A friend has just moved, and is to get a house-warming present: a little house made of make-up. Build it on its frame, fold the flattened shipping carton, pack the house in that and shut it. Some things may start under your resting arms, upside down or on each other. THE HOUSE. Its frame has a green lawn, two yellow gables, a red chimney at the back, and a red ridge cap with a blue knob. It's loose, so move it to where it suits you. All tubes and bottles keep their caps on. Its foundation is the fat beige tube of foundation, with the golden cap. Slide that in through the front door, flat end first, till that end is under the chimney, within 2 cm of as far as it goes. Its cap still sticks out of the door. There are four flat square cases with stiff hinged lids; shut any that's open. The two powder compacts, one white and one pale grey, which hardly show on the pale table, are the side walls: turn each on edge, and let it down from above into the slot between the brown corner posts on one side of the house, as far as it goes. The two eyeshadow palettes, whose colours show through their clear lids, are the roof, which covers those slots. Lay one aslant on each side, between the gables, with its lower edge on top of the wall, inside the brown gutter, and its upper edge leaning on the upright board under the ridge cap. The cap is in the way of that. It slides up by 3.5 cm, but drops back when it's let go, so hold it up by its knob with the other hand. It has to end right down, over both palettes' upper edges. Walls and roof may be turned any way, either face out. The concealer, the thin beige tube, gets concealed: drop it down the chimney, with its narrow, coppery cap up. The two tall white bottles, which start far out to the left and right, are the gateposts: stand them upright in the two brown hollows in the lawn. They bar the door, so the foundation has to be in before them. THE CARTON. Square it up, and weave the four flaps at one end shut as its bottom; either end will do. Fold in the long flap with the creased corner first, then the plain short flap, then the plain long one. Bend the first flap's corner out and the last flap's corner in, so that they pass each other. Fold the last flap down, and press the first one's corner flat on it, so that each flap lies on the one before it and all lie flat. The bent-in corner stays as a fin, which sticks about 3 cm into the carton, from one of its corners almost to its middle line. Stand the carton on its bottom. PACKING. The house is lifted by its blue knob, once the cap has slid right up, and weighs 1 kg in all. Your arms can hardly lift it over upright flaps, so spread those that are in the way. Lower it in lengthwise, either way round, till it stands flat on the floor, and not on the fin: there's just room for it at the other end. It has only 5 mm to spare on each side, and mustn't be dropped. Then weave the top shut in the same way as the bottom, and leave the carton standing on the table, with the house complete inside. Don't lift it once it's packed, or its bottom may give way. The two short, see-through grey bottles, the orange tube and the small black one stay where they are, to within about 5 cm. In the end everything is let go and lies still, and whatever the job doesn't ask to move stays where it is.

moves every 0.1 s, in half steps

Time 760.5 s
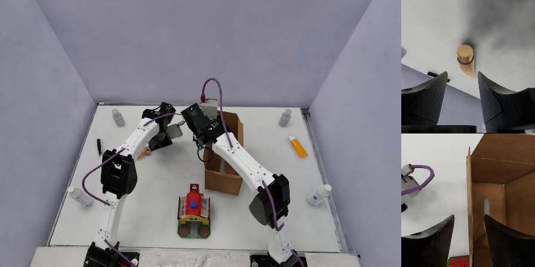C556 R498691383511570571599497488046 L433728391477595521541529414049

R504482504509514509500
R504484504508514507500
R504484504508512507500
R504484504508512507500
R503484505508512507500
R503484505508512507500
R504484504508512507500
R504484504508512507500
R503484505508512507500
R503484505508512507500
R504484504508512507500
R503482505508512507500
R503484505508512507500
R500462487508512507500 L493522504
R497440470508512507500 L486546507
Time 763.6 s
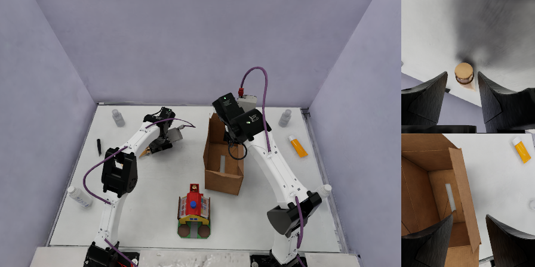C556 R527673366527576559595490471051 L432737394477595523539530413049

R585482482504514513505 L487518497
R585488478504512513500 L488518499
R582486477507512514500 L490516498
R581488475509512513500 L493512499
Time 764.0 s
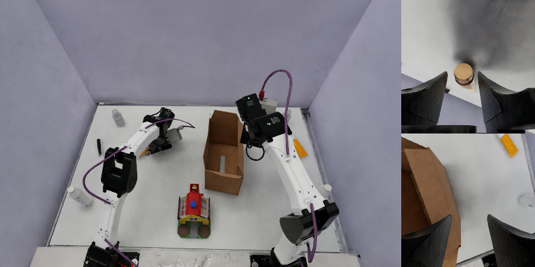C556 R542675363529579554593489465056 L431738394477595522539530413049

R580490476509512513500 L493512499
R579492474509512513505 L495512498
R577496475509512513505 L495512498
R575500472508512512500 L495512498
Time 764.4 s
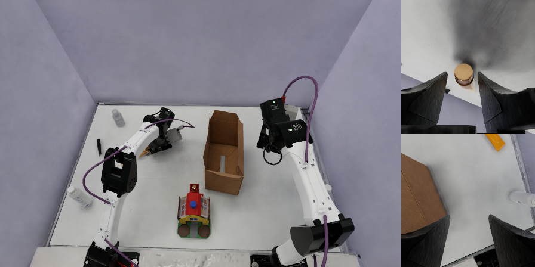C556 R558677357531581550591490459060 L431738394477595523539530413049

R573502471510510511500 L493512499
R572502469512510510500 L495512498
R572504469512510510500 L495512498
R569504468513510509500 L495510498
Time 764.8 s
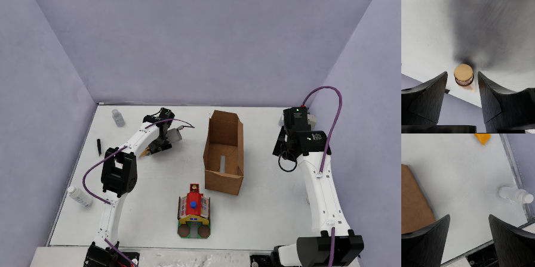C556 R569681352532583546589491455060 L431738394477595523539530413049

R567506469513510509500 L495510498
R566510467513510509500 L495510498
R566512467513510509500 L495508498
R564514466515510508500 L495508498
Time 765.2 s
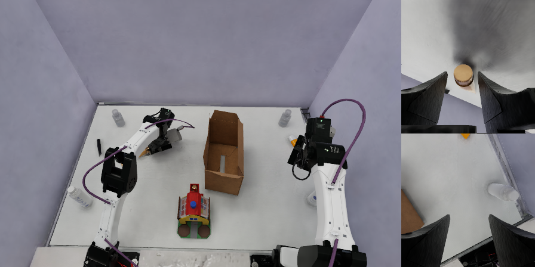C556 R583686343533584543586493449060 L431738394477595522539530413049

R562516467514508506500 L495508498
R560520468516508505500 L495508498
R558522469516508505500 L496508500
R554524473518508505500 L497508499
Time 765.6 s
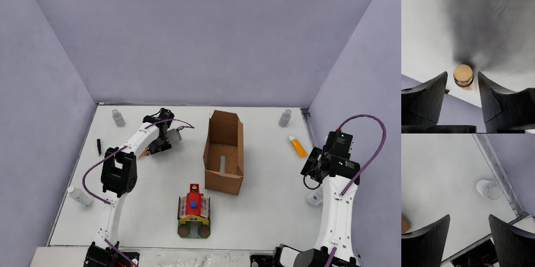C556 R594692335533585541583494444060 L431739394477595522539530413049

R538510486517504503500 L497506499
R530506494519502502500 L499506498
R524502499518502500500 L499506498
R524506495516504501500 L499506498
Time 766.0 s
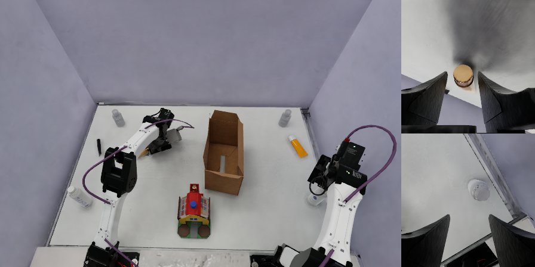C556 R600697331533585541582495443060 L431739394477595522539530413049

R522502496516506501500 L498504501
R518498500516506501500 L500504500
R514496502516506501500
R513494503515504499500
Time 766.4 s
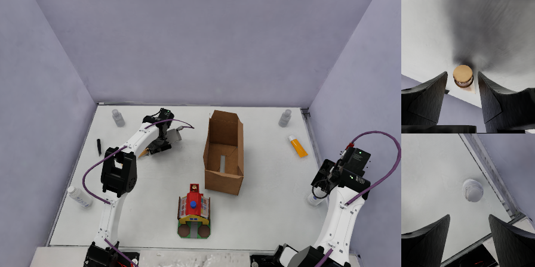C556 R602699328533585541581496442060 L431739394477595522539530413049

R513494503515504499500
R513494503515506499500
R513494503515506499500
R507490505515506499500
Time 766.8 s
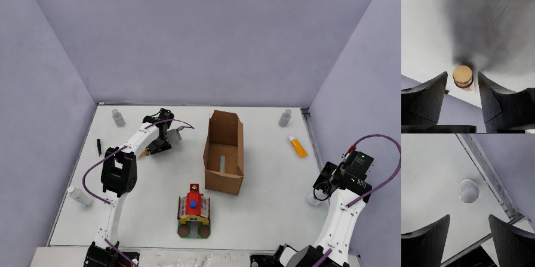C556 R604701327534585541581496441060 L431739393477595522539530413049

R504486509515504499500
R501484511513504500500
R501484511513504500500
R501484511513506500500
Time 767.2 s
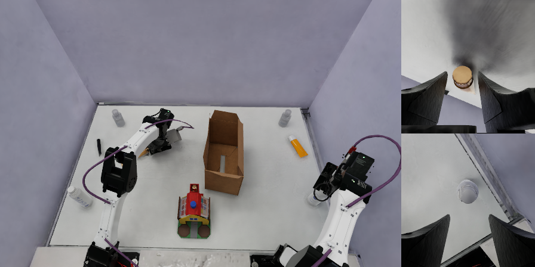C556 R605701327534585541581496442060 L431739393477595522539529413049

R501484511514506502500
R501484511514506502500
R501484511514506502500
R501484511513506500500
R501484511513506500500
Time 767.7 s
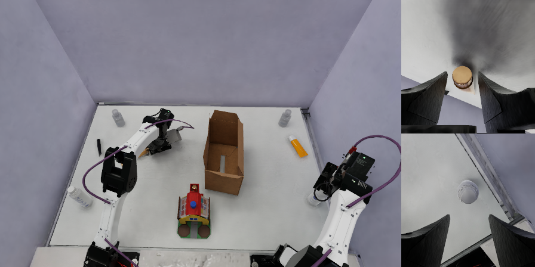C556 R605701327534584542581497442060 L431740393477595522539529413049

R500486509512506501500
R499488507512506501500
R499488507510506502500
R501488506510506502500
R501488506510506502500
R501488506509506500500
R499490507509506500500
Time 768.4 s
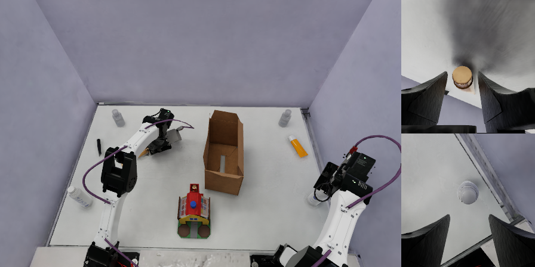C556 R605700327534584543581497442060 L431740393477595522539529413049

R499490507509506500500
R499488507509506500500
R499488507509506500500
R499490507509506500500
R499490507509506500500
R499490507509506500500
R499490507509506500500
R499490507509506500500
R498490505509506500500
R500494504505504502500
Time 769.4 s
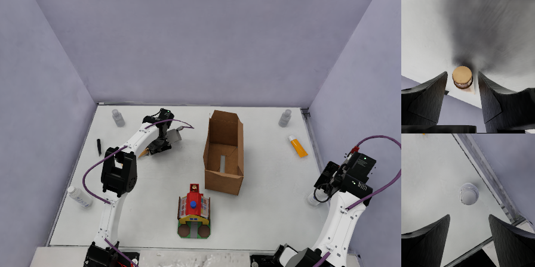C556 R605699328535582545580498440060 L431740393477595522539529413049

hold
hold
hold
L500498500500500500460
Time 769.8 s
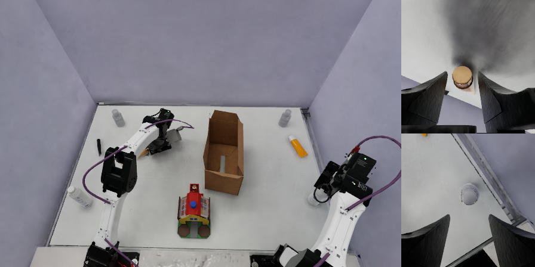C556 R605699328535582545580499440060 L431740393477595522539529413049

L500500500500500500460
L500500500500500500462
L500500500500500500472
L500500500500500500472
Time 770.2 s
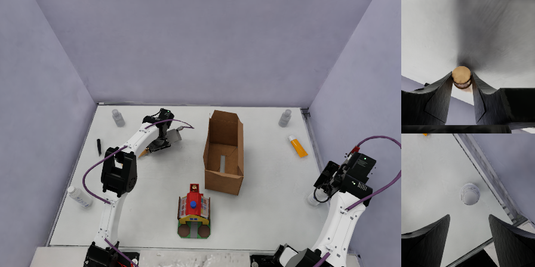C556 R604699328534582545580500440060 L431740393477595522539529413029

L498498501500500500472
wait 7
L508466494
L516432488500502500490
L528396471499508498490
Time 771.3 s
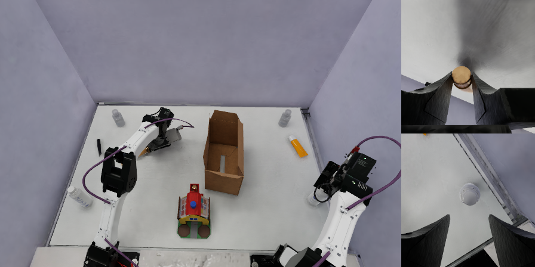C556 R605699328534582545580500440060 L431738394478595521539529413029

L538370455497516499490
L544354431495524498490
L540368440497522499490
L546354435500526496490
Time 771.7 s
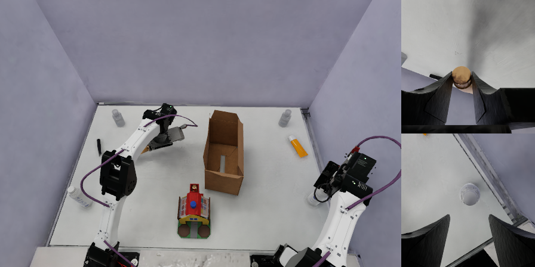C556 R605699328534582545580500440060 L436725388480596520533525409029

L544350431500528496490
L548346416496534496490
L537374430496526497490
L541374417497532495490
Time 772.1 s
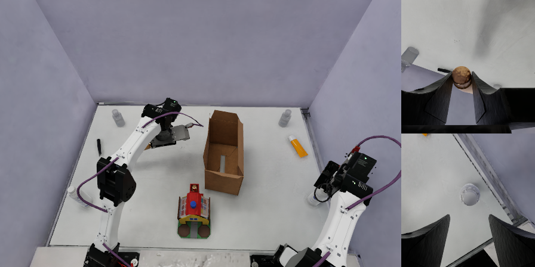C556 R605699328534582545580500440060 L443709381486597521521524405029

L542378405497536495490
L551378387500544491490
L541396408503536492490
L545396402505540488490
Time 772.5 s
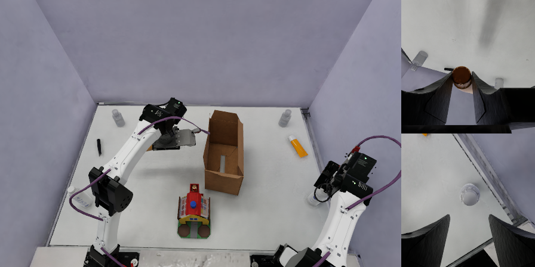C556 R605699328534582545580500440060 L451695370494597524505525403029

L540412395503542487490
L545422384503548487490
L544426382505548487490
L547428387507548483490
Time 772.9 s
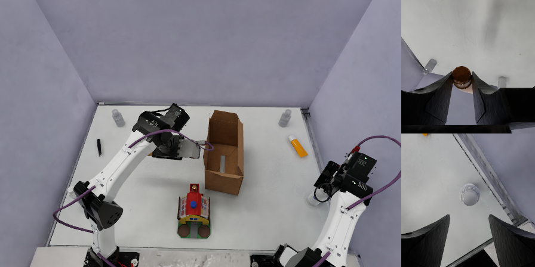C556 R605699328534582545580500440060 L457686358504597526489526404029

L535440409508540485490
L532452415505538487490
L534458416504538489490
L534464421504536489490
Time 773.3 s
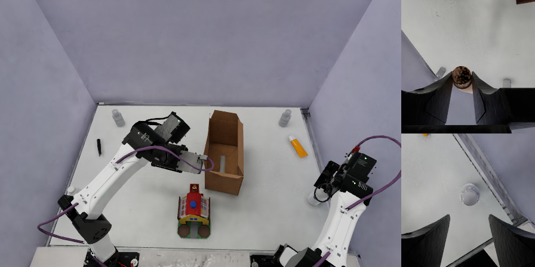C556 R605699328534582545580500440060 L463678345516595527471530409029

L532462411502540490490
L526462404501540488490
L522464413500538491490
L522468404500540491490
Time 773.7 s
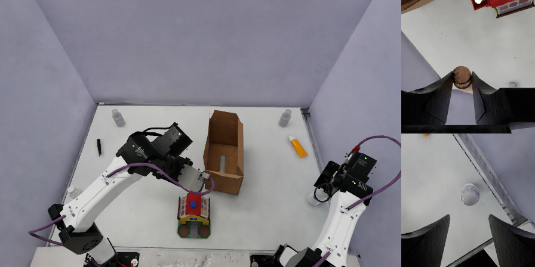C556 R605699328534582545580500440060 L468673334526594524457533416029

L521472403497542490490
L517478413498538492490
L516478407499540489490
L516478405500542487490
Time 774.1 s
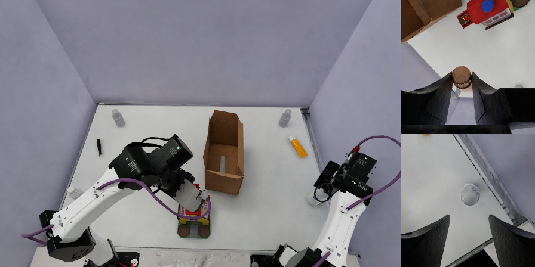C556 R605699328534582545580500440060 L472671323533593518443534425029

L514484415499536489490
L519482412498540487490
L521484412498540487490
L516492420497536490490
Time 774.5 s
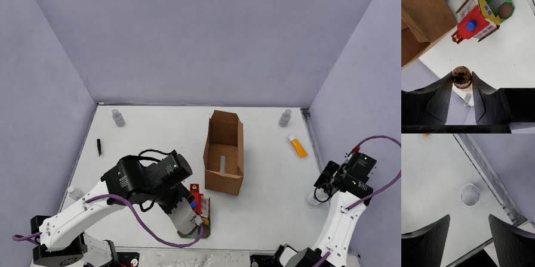C556 R605699328534582545580500440060 L474669313538592511433536435029

L517494413496540491490
L515494410496542491490
L515494421496538493490
L515502412493540495490
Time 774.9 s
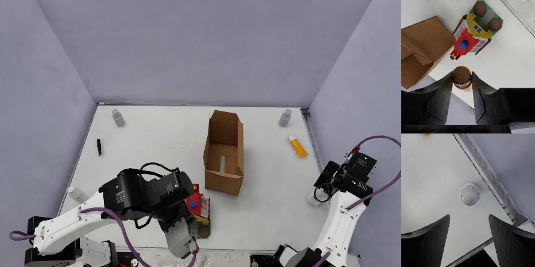C556 R605699328534582545580500440060 L478669300540591501421535450029

L512506411492542497490
L507506420492536497490
L507512411491540500490
L505518411490540503490
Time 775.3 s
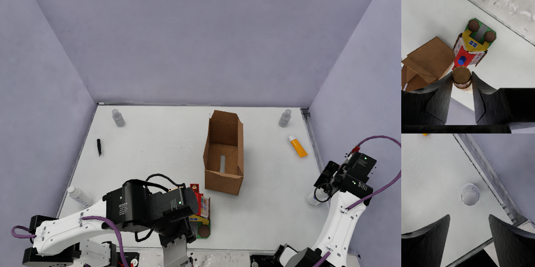C556 R605699328534582545580500440060 L480671291539592492414533461029

L501518421492536502490
L502528419491536509490
L502540423490536516490
L502538432492532515490
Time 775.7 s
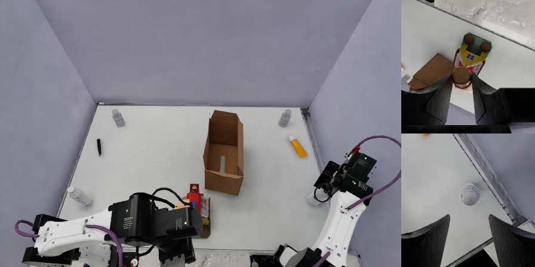C556 R605699328534582545580500440060 L481675279532593483407528478029

L501558430490532525490
L498570432490530534490
L493558441493524530490
L490566440495526534490
